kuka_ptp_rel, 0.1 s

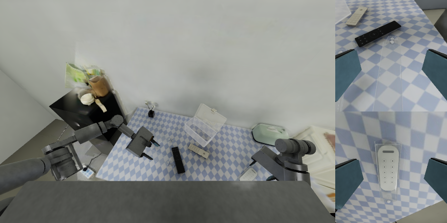R joints 110 -87 95 105 1 -125 -128, 259 -506 84, -1 0 -100, -83 -56 1, 82. L joints -124 -83 150 -66 -83 64 81, 367 86 89, -30 -71 -64, -92 39 0, 82. Torso joints 12. Base. Camera 72 -3 764, 68 0 -73, 0 -100 -1

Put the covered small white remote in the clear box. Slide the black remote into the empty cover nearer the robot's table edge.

R: PTP_REL {A1 -0.20, A2 -0.14, A3 -0.15, A4 -0.32, A5 -0.12, A6 1.01, A7 0.15}
L: PTP_REL {A1 -0.06, A2 -0.38, A3 -0.05, A4 1.49, A5 -0.05, A6 0.00, A7 0.95}
